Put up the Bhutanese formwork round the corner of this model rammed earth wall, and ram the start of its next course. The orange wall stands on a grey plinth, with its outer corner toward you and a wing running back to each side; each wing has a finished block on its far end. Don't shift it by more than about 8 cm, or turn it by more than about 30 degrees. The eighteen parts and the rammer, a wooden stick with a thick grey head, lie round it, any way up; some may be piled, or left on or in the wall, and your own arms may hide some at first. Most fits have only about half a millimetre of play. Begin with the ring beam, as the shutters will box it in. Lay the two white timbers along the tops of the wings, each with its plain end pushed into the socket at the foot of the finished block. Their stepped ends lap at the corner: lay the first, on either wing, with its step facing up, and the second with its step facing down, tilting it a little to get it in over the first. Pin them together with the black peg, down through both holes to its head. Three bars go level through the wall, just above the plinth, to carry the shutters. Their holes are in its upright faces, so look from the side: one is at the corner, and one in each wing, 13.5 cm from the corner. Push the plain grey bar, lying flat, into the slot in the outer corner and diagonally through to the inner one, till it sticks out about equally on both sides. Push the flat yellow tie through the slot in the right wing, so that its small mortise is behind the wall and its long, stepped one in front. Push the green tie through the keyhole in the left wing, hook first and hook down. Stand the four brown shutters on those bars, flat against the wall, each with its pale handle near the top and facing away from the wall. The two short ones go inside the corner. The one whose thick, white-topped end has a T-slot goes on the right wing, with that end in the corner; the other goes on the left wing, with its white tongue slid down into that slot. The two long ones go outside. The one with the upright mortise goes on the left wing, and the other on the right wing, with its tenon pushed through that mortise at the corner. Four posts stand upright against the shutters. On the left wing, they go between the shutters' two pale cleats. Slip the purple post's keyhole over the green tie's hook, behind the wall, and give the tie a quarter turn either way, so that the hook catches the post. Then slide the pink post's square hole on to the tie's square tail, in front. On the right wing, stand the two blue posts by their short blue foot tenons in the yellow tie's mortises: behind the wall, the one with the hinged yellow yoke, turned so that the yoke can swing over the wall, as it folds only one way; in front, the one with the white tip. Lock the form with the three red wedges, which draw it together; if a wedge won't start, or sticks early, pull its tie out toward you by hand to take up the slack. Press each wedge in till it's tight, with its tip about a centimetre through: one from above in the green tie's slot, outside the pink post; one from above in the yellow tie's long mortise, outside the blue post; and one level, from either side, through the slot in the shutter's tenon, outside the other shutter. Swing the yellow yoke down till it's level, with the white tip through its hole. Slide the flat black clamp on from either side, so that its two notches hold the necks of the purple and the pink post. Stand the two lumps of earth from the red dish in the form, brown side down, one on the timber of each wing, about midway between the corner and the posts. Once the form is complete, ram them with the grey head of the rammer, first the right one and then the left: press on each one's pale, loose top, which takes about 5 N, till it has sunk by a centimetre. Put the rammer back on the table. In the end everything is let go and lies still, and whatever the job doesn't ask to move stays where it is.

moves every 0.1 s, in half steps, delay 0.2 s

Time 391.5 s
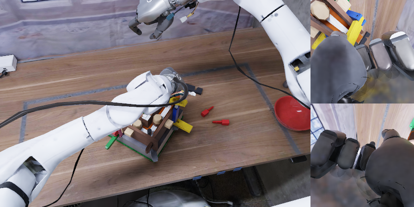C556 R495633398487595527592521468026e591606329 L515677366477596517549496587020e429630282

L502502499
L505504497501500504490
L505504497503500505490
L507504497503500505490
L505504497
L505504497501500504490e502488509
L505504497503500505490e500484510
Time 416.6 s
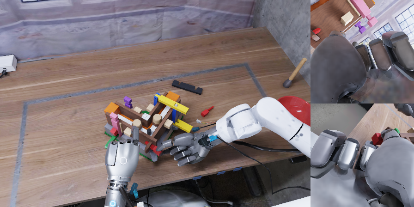C556 R506695327404509474489401509022e626646285 L485680331500558581496419558025e418649215

hold
hold
R501498496498498500515
R504498493498498500515
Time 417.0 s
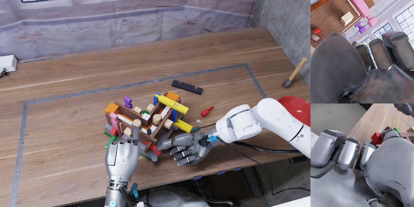C556 R506695327404509474489401508023e626646285 L485680331500558581496419558025e418649215

R515498499500500500507
R524498504
R531498507
R529498507
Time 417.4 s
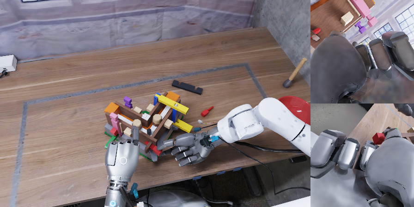C556 R507695327404509474489401509034e628645284 L485680331500558581496419558025e418649215

R527498506e520476503
R518500504e516478504
R514500503
R510498500
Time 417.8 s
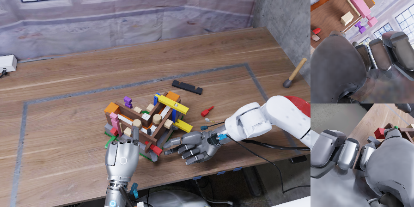C556 R513694328404509474489401509034e631642284 L485680331500558581496419558025e418649215

R516498504
R516500504
R518500504
R514502503
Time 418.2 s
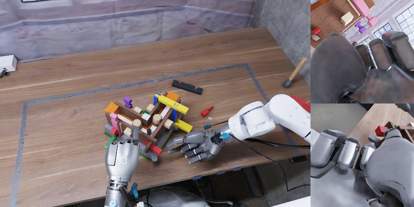C556 R515694329404508474489401508034e633639284 L485680331500558581496419558025e418649215

R508502502
Re505490505
Re505490505
hold
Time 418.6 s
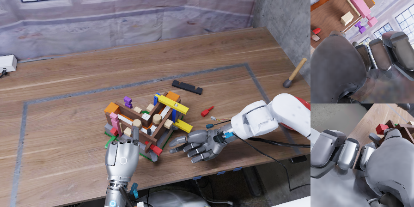C556 R517694329404509474489401508034e634638284 L485680331500558581496419558025e418649215

hold
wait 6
R490476506 L483482504506498493500
R481452510504500499500 L465464510509496486500
R482434523511498496505 L451456515512494482500
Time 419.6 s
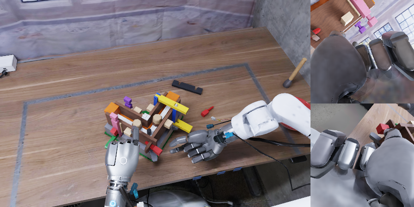C556 R517693329404509474489401509034e634637285 L485680331500558582495418558025e418648215

R490432526514498493505 L449458517513494480500
R494438527514498495500 L456466512510494482500
R499442531516498493500 L456468512510490482500e505500479
R508442537521498490500 L454472514510488482500e512508476
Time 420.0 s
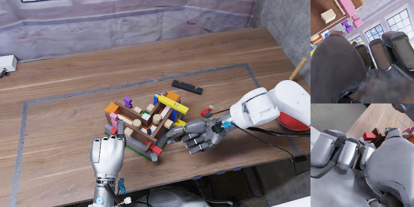C556 R514681333404513474486401503038e634633289 L476673334504551586482416551025e415646214

R510436544523498491500e510448529 L450474513511486480500
R506458528514500495500e510456521 L470486507507492487500
R511462531516500492500 L471486508507490489500
R517458535521498489500 L458484511508484485500
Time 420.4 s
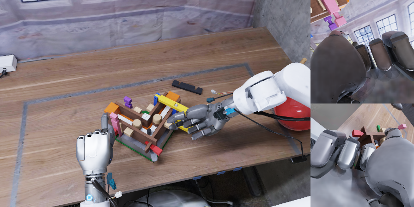C556 R515670340406521475480402490038e635626294 L467667337504545589468416543025e417646210

R518446545523498489500 L454480514510482484500
R520448546523498489500e506452518 L458484513510484484500e540532477
R524448549525500489500e508448516 L460490513508484485500e549536475
R524454547523500489500 L461498509505482487500
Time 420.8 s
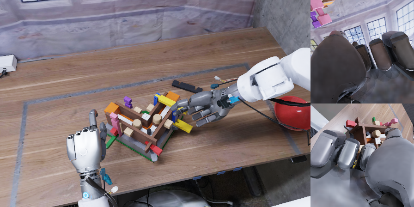C556 R518662347408531478474406477038e636619298 L459664339499539592456417535025e421650209

R524458549523500489500 L470506505502484490500
R527458552526500487500 L476510507504488493500
R525460551523500489500e504460509 L480510506503490495500e541524485
R525460551523500489500e504458509 L489506504501494496500e538518480
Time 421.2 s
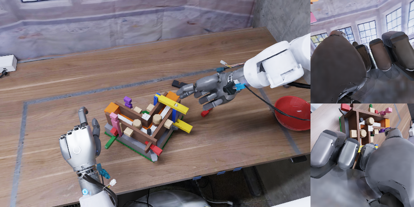C556 R523653356411542484467414462038e636612300 L453664341493536593446420527025e428655206

R530462554526500486500 L494508499
R526466547524500487500 L497504497
R525468549523500489500
R528466556524500487500e501474506 Le518506486
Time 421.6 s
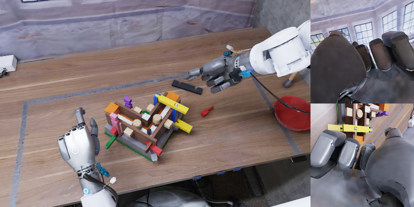C556 R528646366415552492459424449038e637606302 L451665341490535593444421524025e433658204

R525470551521500489500e501472504 Le523508483
R530474554522500487500 L496506499
R534480557522500485500
R527480553519500488500
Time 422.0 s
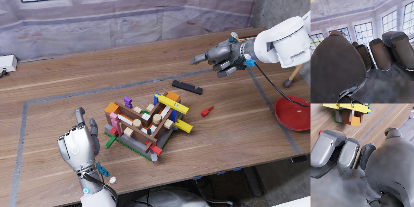C556 R534640376420559500454437437038e637602303 L451665341490535593444421524025e435659202

R526486555519500488500
R531492563520498484500e494490509 Le520506486
R528496556518498484500e496486507 Le522506485
R527512553515498481500 L499504498
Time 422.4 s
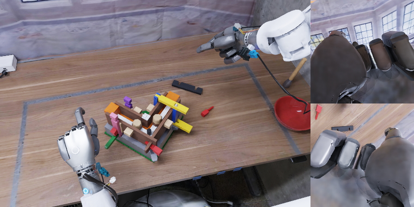C556 R539637388426567509449452428038e635601305 L451664341490535593444421524025e436659202

R525526559513496478500
R519526552510494482500
R514538544507492481500
R512552546505492477500
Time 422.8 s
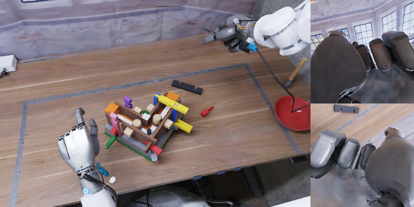C556 R544639399435575515446468422038e633600308 L451665341490536593444421524025e438660201

R509556541503492478500e480490524 Le515504489
R504560534499490477500e478486526 Le517504488
R504564534498490475500 L496504499
R499564529497492477500
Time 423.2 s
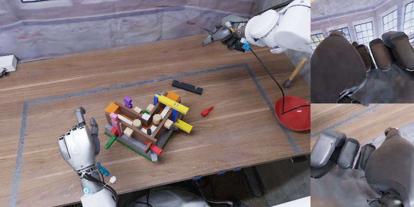C556 R546648408446583514447479418038e630600311 L451664341490535593444421524025e439660200

R496568524497492477500
R497570522495490476500
R496566518495490478500
R496566518495492476500
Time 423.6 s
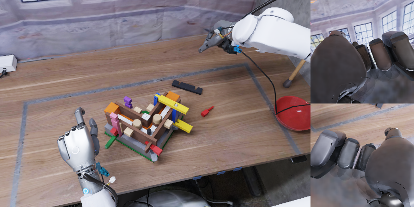C556 R546661413460591509450487414038e623600317 L451665341490535593444421524025e440661199

R494570515496492474500 Le512502491
R493568513495492476500 Le514504491
R495568511497494477500e447496527
R493570511497494477500e441500525
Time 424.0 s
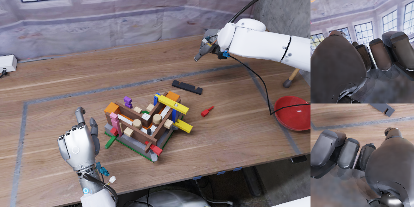C556 R544674416475597503455491411038e614600323 L451664341490535593444421524025e441661199

R490572506497494477500
R493564504499496479500
R494556501498498483500
R496546499499498487500
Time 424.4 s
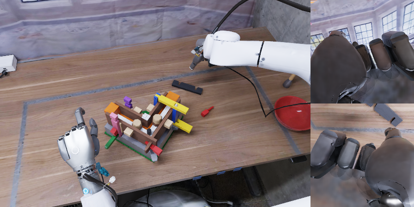C556 R542688417490599501458497409038e603601327 L451665341490536593444421524025e442661198

R498536500500498490500
R500524500499500494500
R498518500 Le512502493
R500516500 Le512502493
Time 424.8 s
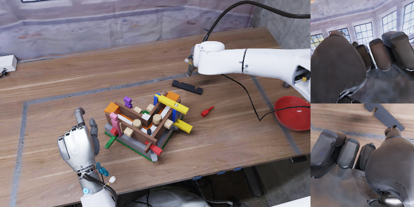C556 R540696416498600500459499409038e596604329 L451665341490535593444421524025e442661198

R498518500500500498500
R496516499e485498503
R496514501501500496500e483496504
R498512501
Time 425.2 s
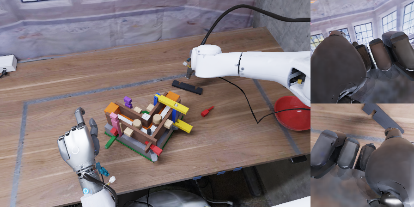C556 R539699416498600499459499409038e594606329 L451665341490536593443421524025e444661197

R500508502
R502506500
R503502503
R501500504
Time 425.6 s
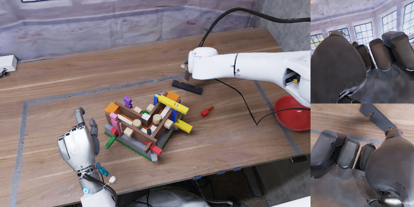C556 R538701415500600499460500409038e592606329 L451665341490535593444421524025e444661197

hold
hold
hold
hold
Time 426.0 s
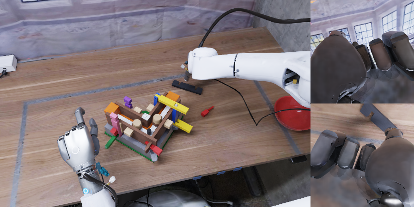C556 R538702416500600500459500409038e591606329 L451665341490535593444421524025e444661197

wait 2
R502526500
R502552500
R503572495
R503572497
R503558497
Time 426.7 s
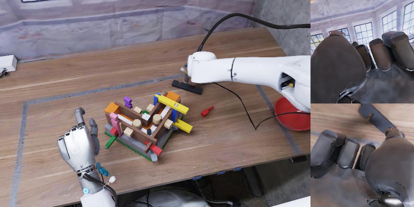C556 R539708416500600500459500409038e590610329 L451665341490535593444421524025e444661197

R503546497
R500536498
R500534500
R498522500500500500490
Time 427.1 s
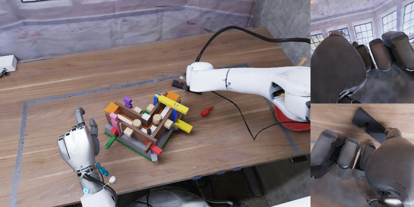C556 R539718416500600500459500409038e587616327 L451665341490535593444421524025e444661197

R500510502500500500490
R498504500500500500467
R497502495500498500471
R497480495498498500475
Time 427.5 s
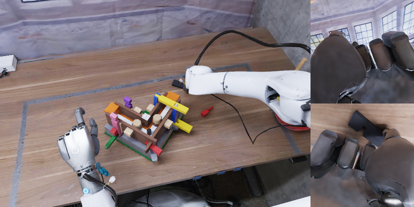C556 R539721416500600500459500409030e585618327 L451665341490535593444421524025e444661197

R499456496498500500475
R498440501500500500475
R496440501
R496464499
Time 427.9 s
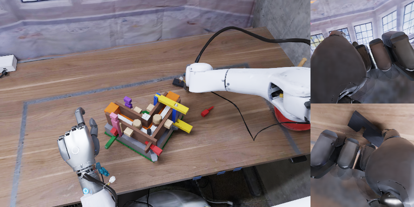C556 R539717416501600500459500409028e586615327 L451665341490535593444421524025e444661197

R498486500
hold
hold
hold
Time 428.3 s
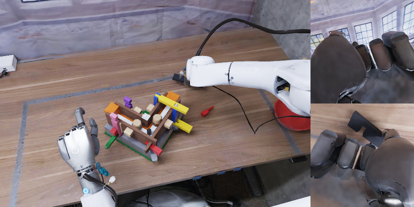C556 R538711416501600500459500409028e589611328 L451665341490535593444421524025e444661197

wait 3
R493474494501496502490
R488448489503494505490
R477422486506484512490
R467412482507476516490
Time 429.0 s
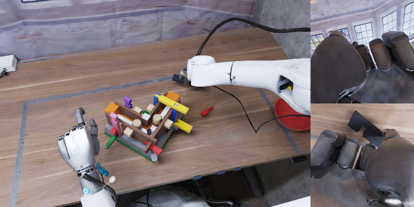C556 R538708414500600500461500408028e591609328 L451665341490535593444421524025e444661197

R465410482512472517490
R460414478516470518490
R456420475518472519490
R456424475521474517490
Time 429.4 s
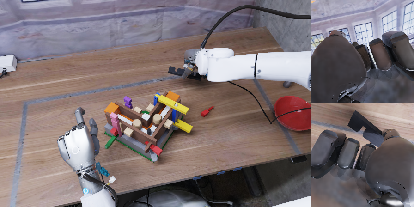C556 R532691411489599505476502403028e605601326 L451665341490535593444421524025e444661197

R455426473523474516490
R453428471525474514490
R452430468526476512490
R449432465526478512490
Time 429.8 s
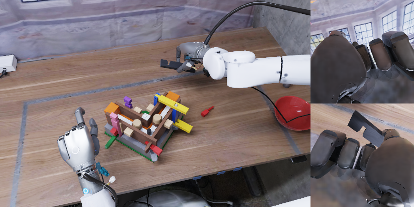C556 R523676406475595517493516402028e617598322 L451665341490535593444421524025e444661197

R446434461526476512490
R445436456526474510490
R444444450523470507490
R443448444518468504490
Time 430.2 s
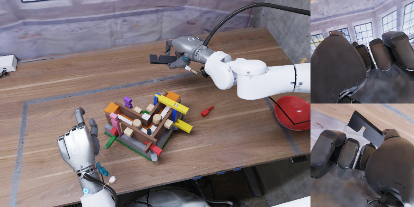C556 R513662400464588530507535406028e623597318 L451665341490535593444421524025e444661197

R452462442509466498490
R458474441501464494490
R479486466499480496490e510494492
R486496474498482491490e505496495
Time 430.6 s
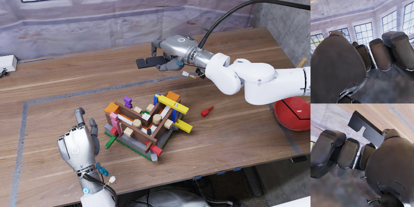C556 R502653388455585528529543414028e626594315 L451665341490535593444421524025e444661197

R480504461493474486490
R478506454492470482490
R482508463494472480490
R480518461495472478490
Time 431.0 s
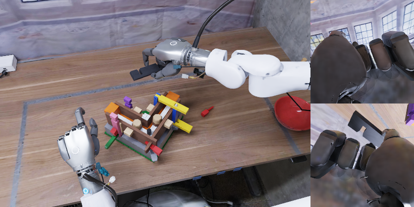C556 R498654378459590516547536419028e627592315 L451665341490535593444421524025e444661197

R482526461495474476490
R479536458498474473490
R478542456499474471490
R473548457500480475490
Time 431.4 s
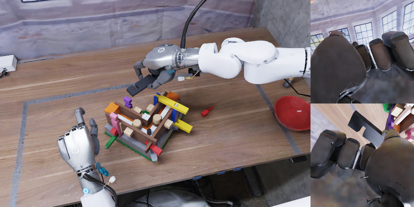C556 R494658369472596505567523429028e622588319 L451665341490535593444421524025e444661197

R471550465501484480490
R475550467500486482490
R477546474501490486490
R478542480502494490490
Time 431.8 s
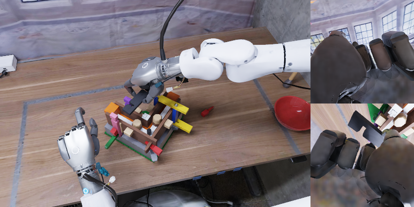C556 R489668360488599501579510439028e613586324 L451665341490535593444421524025e444661197

R481536485499496494490e473522512
R484530488499498496490e477522509
R487520493
R487516495500498498490
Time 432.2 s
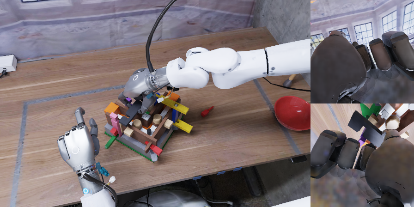C556 R485676356495600501582505443028e606588327 L451665341490535593444421524025e444661197

R488514497
R490514498
R492514498
R492514498
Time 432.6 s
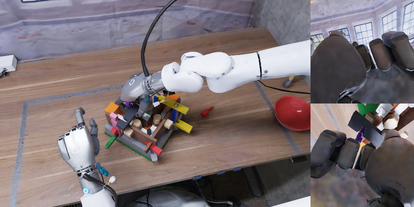C556 R483678354496600501583504444028e603590328 L451665341490535593444421524025e444661197

R490514498
R492512500
R496506501
R499502504
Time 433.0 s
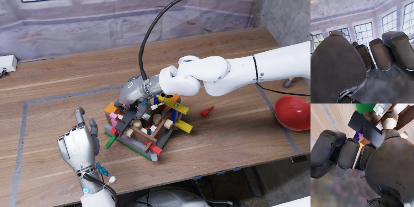C556 R482681353496600501583504444028e602591329 L451665341490535593444421524025e444661197

hold
hold
hold
hold
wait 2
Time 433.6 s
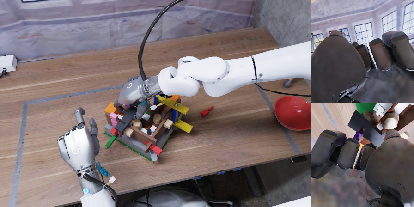C556 R482681354496600501582504444028e601592329 L451665341490535593444421524025e444661197

R496500501500498498490
R493500503
R490498506
R488498509
R488498509
R488500507
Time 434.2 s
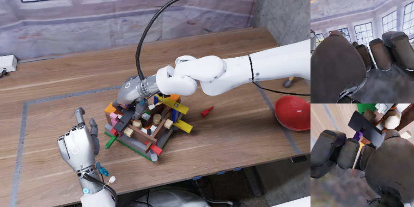C556 R480682355497600502583504444028e599592329 L451665341490535593444421524025e444661197

R493500504
hold
hold
hold
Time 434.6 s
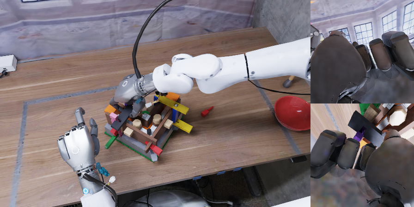C556 R478682356497600502583504444028e597592330 L451665341490535593444421524025e444661197

R493500503499502498490
R488502507
R483500510
R488500509
R490500506
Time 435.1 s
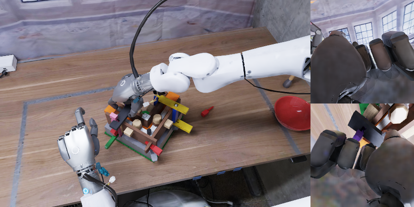C556 R476682357498600501583502444028e595592330 L451665341490535593444421524025e444661197

R488500506
R488500507
R488500506
R493500503
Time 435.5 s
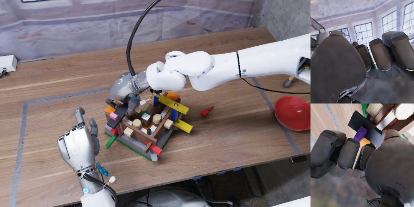C556 R474682358498600501583502444028e593592331 L451665341490535593444421524025e444661197

hold
hold
hold
R498500500500500502509
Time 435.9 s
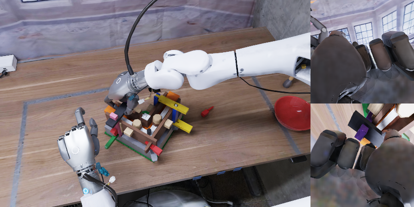C556 R473682359498600501583502444028e592593331 L451665341490535593444421524025e444661197

hold
R498500500500500500514
R498500500500500500509
hold
hold
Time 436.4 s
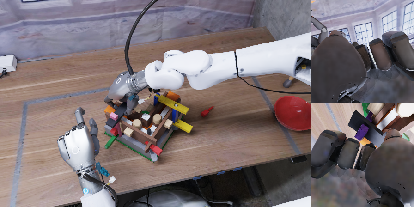C556 R473682358498600501583502444032e592593331 L451665341490535593444421524025e444661197

hold
R505498503500500500516
R507498506500500500516
R505486503500500500508
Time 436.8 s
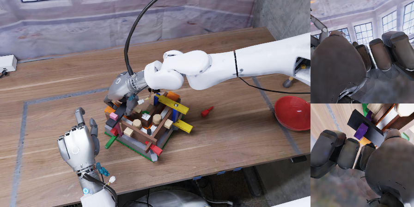C556 R473682358498600501583502444036e592593331 L451665341490535593444421524025e444661197

R501474502
R500462500
R499456496
R501454496
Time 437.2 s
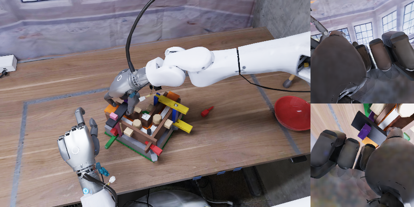C556 R474679359498600500582502443047e593591331 L451665341490535593444421524025e444661197

R501454496
R499472498
R499490498
R501500494
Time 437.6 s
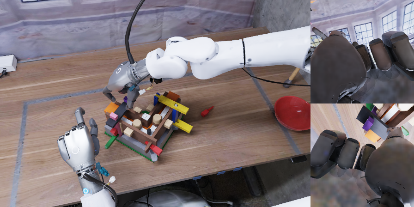C556 R474671360498600501582502443047e594587330 L451665341490535593444421524025e444661197

R501500496
R501500496
R501500496
hold
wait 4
